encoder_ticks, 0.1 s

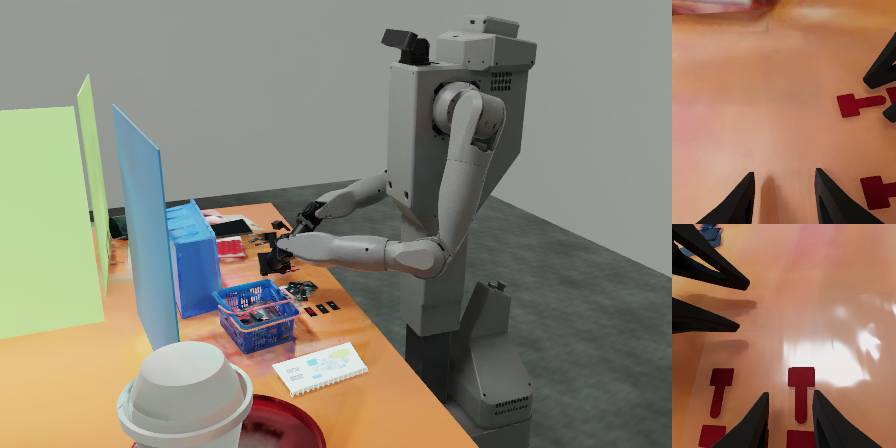R joints 20 -31 9 109 -39 -32 0, 469 -227 23, 70 35 -62, 25 -94 -24, 27. L joints 19 10 -42 -80 -16 22 51, 534 -157 25, 14 -74 -66, -99 -10 -9, 37. Camera 954 1706 883, -32 -88 -34, -94 34 0
2281,1696,2148,3287,1601,1687,2044,27,2259,2158,1574,1143,1864,2301,2628,37

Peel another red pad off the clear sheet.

2281,1699,2149,3284,1602,1692,2041,28,2256,2158,1574,1147,1863,2297,2624,38
